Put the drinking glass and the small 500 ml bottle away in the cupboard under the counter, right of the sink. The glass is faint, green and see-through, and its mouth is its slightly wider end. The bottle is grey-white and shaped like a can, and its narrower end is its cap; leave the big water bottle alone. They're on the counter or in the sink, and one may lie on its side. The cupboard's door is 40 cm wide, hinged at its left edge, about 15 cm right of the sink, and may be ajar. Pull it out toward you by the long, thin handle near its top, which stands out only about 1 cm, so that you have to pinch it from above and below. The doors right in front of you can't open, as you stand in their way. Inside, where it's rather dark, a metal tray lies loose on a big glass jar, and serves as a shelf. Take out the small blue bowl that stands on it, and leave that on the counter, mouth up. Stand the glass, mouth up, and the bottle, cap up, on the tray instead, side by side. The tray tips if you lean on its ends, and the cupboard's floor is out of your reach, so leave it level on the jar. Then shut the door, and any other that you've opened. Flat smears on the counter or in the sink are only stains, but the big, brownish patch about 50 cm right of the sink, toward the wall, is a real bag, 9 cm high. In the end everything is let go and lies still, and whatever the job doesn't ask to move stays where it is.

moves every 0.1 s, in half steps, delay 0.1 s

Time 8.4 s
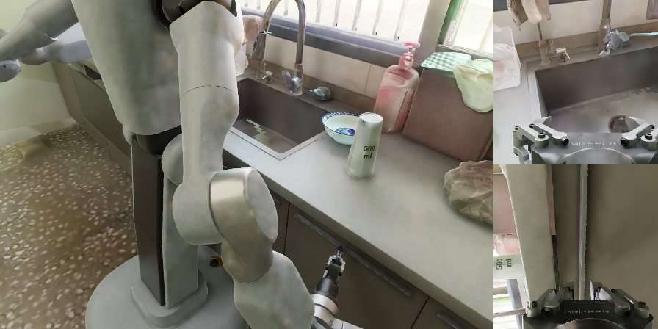C536 R561667389544516588487598489021e491574329 L450614557575556534540502408102e335569462

R503502511
R503502511e511496500
R503502511e514496500
R500502511
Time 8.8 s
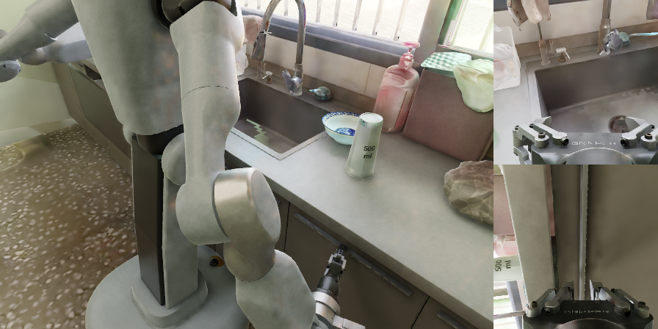C536 R562667391544516588486598489021e492574330 L450614557575556534540502408102e335569462

R503502511
R503500508
R501500504
hold
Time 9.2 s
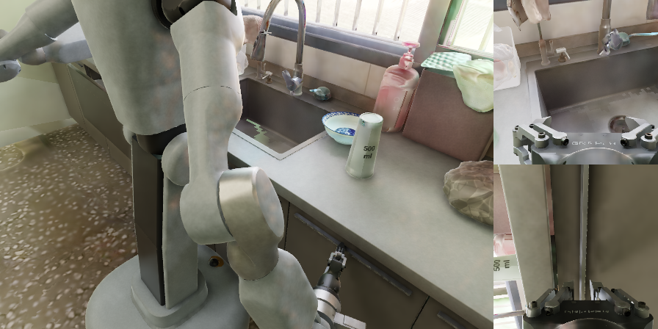C536 R562667392544516588486598489021e493574330 L450614557575556534540502408102e335569462

hold
hold
R500500500500500500479
R500500500500500500479
R500500500500500500488
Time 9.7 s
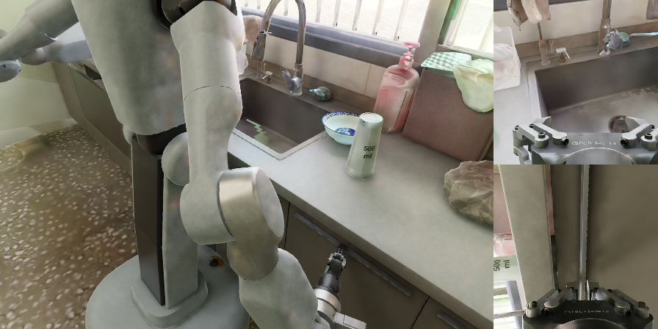C536 R562668392544517588486598488006e493574330 L450614557575556534540502408102e335569462

R501498501501500499494
R501498501501500499494
R501498501500500500494
R491498494500506500494
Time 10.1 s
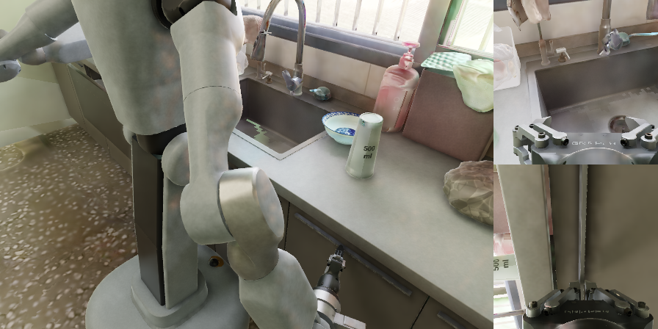C536 R562668392544516588486598488007e492574329 L450614557575556534540502408102e335569462

R483498486500512500494
R476498482501516501494
R474498480501514501494
R484498487500510500494
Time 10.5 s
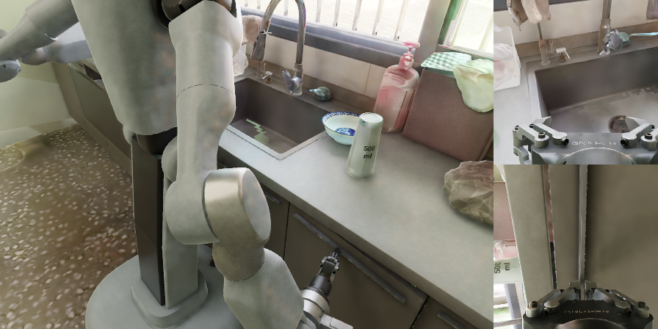C536 R559668390551517585485598490007e488573328 L450614557575556534540502408102e335569462

R484498487500510500494
R482498487501512499494
R474498483501514499494
R473498482500514500494
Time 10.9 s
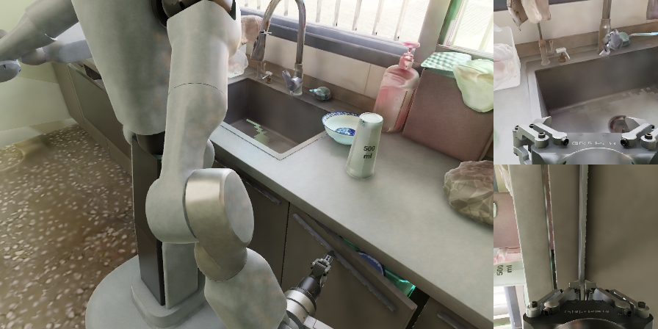C536 R554668387558516580485598491007e482572327 L450614557575556534540502408102e335569462

R484498487501510501494
R484498487501510501494
R482498487500514500494
R474498483500516500494
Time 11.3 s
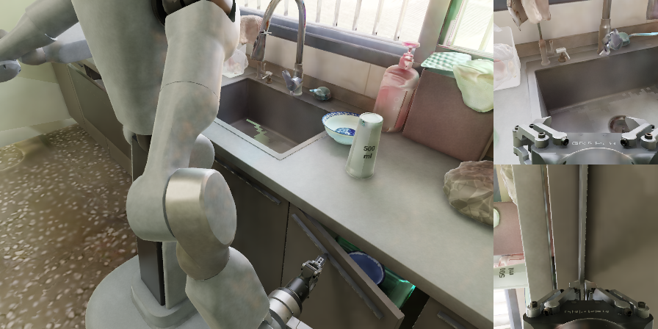C536 R551668385563516576483598493007e476571327 L450614557575556534540502408102e335569462

R473498485500516500494
R484498487500510500494e462500505
R483498489500510500494e460500506
R482498487500514500494
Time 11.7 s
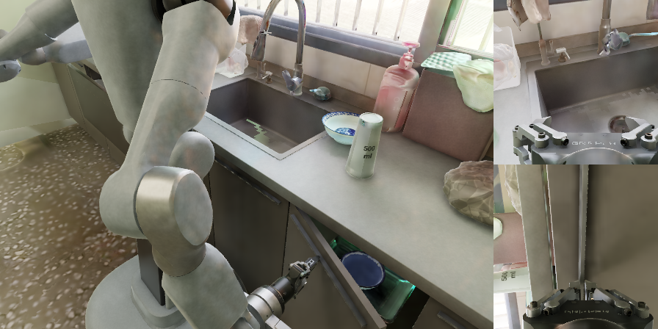C536 R546668383570517570482598494007e468570328 L450614557575556534540502408102e335569462

R474498486500516500494
R474498486500516500494
R483498489500510500494
R483498489500510500494
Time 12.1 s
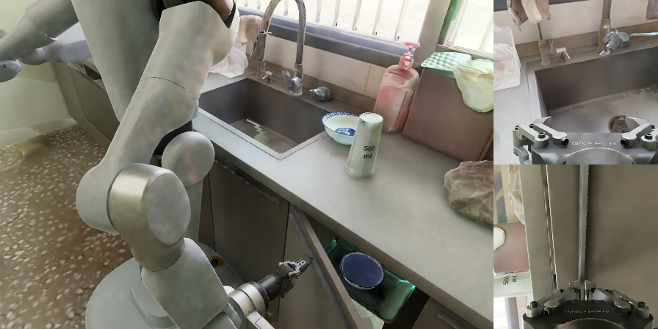C536 R541668382576517563482598496007e461570329 L450614557575556534540502408102e335569462

R480498489501514499494
R472498489501516499494
R470498487500516500494
R480498489500512500494e462498513
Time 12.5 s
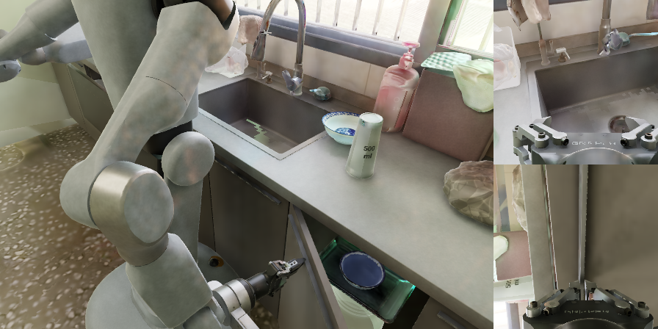C536 R537668381581516557482598498007e455570331 L450614557575556534540502408102e335569462

R480500492500512500494e459500516
R480500492500514500494
R473500490500516500494
R470500490500516500494
